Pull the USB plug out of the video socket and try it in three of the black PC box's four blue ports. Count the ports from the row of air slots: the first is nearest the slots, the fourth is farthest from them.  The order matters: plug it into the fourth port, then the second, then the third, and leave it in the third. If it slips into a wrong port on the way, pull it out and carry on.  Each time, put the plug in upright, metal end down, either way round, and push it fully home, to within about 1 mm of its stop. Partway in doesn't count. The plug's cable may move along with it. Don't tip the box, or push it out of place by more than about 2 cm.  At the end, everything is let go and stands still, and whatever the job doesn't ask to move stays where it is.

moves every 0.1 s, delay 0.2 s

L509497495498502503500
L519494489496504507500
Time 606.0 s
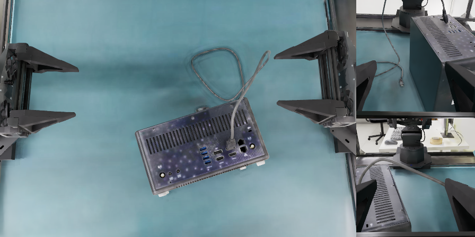C578 R541626293400498499499500600071 L457631290600509502502496400073

L529487484494505509491
L535484480493506510490
L526484485495504506494
L527487486495503506492
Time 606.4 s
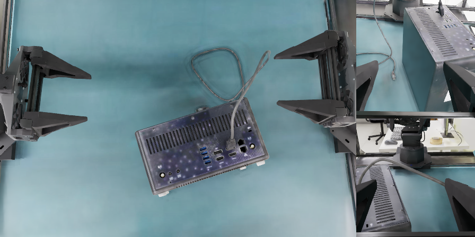C578 R541626293400498499499500600071 L463632287598520498500491400068

L532486485495503508493
L532487484494503508500
L533489484494502509492
L536490485494500509493
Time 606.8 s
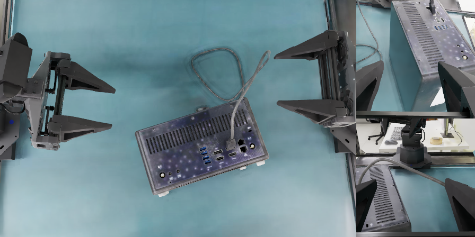C578 R541626293400498499499500600071 L474632282594532494499485401058

L536490485494499509500
L537492485497497508492
L538493485497496508492
L536494487499496507500
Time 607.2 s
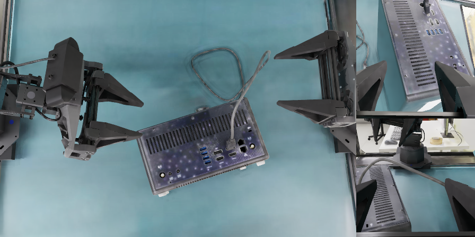C578 R541626293400498499499500600071 L486633278589546492504477403050

L536494488499495505493
L537495488499493505493
L533493489499494504500
L529493491500494502494
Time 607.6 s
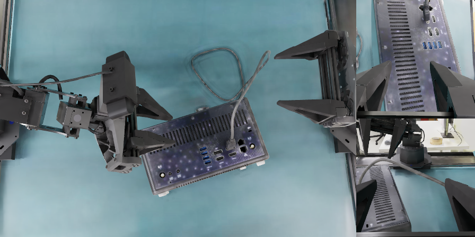C578 R541626293400498499499500600071 L499637274582557497514475404039

L525490493500494500494
L522490493500494499500
L518489494500495499500
L512484495500497498500
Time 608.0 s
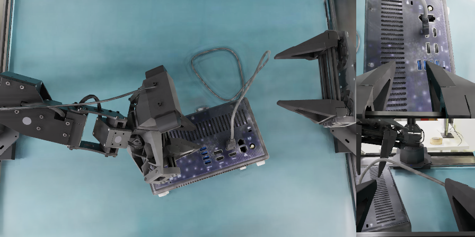C578 R541626293400498499499500600071 L509641272577563504524476406032

L509483496500498497500
L509482497499498496500
L509484496499497497500
L508483496500497497500
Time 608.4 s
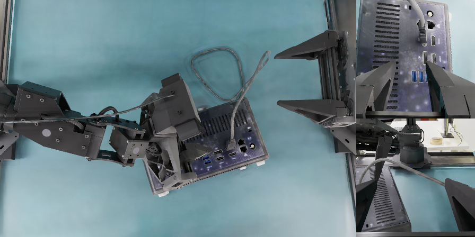C578 R541626293400498499499500600071 L513643271575565508529477407032

L508482495500498496500
L508482496500498496500
L507481496499499496500
L504480496499499496500
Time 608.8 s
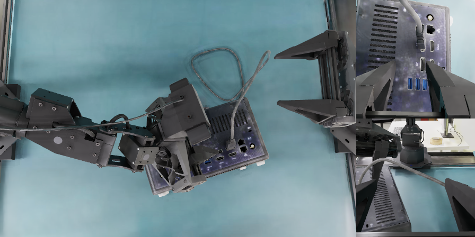C578 R541626293400498499499500600071 L515645270574566511533478408032

L502479497499500495500
L501478498499500495500
L501478498499500495500
L501479498500500495500
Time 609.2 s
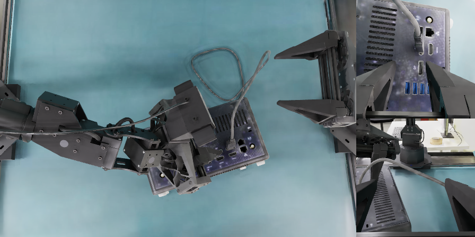C578 R541626293400498499499500600071 L517646270573567511534478409032

L501478498500501495500
L500480498499501496500
L499483499499500497500
L499489500
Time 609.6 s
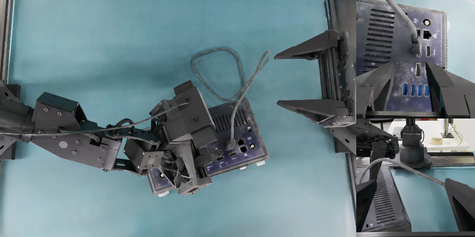C578 R541626293400498499499500600071 L517644269575566511534478409032

L500495500
L500497500
hold
hold
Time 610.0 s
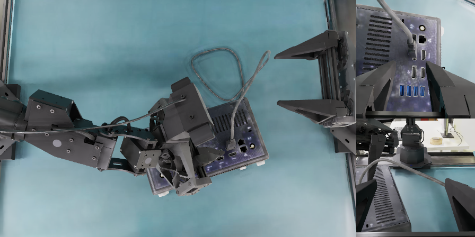C578 R541626293400498499499500600071 L517641269576564511533476409032

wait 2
L504502500500501500495
L508503501500501500495
L512507502
L515513504
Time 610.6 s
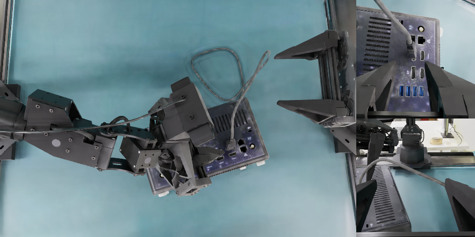C578 R541626293400498499499500600071 L517640269577564510532476408029

L512514505
L510514507
L510513506
L511514506
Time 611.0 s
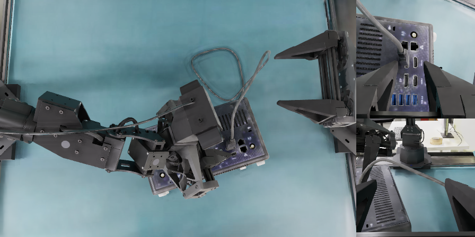C578 R541626293400498499499500600071 L520641268577563509531476408027

L509514507
L509513508
L509517507
L509517508
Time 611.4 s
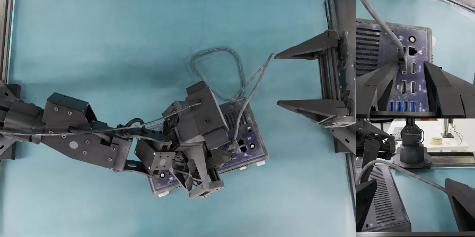C578 R541626293400498499499500600071 L523641268578562509530475408027

L507516507
L504511507
L503508506
L503508506
